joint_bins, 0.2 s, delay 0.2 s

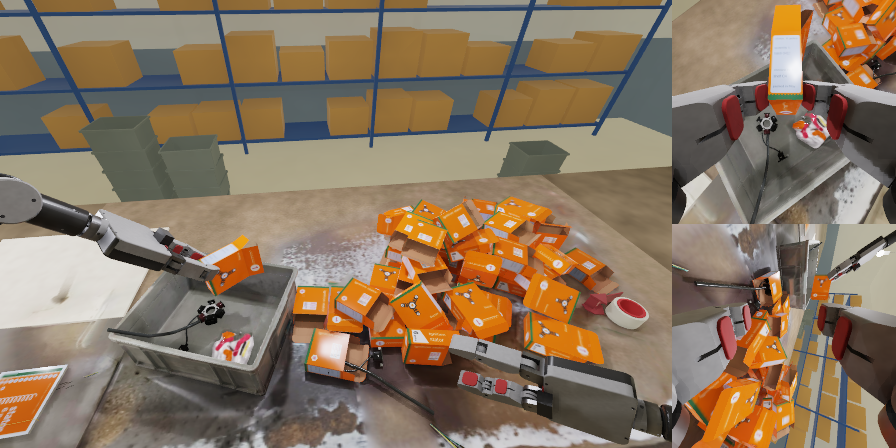R joints -16 36 -52 -72 48 -52 -68, 374 -265 209, 48 79 -37, 20 31 93, 106. L joints -140 -59 128 -79 -62 74 18, 607 343 262, 40 -41 -82, -72 -70 0, 42. Torso joints 192. Base. Camera 75 -1 837, 78 0 -63, 0 -100 0

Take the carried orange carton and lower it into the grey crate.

128 128 128 128 128 128 128 254 132 120 127 152 124 120 160 99 128 128 128 128
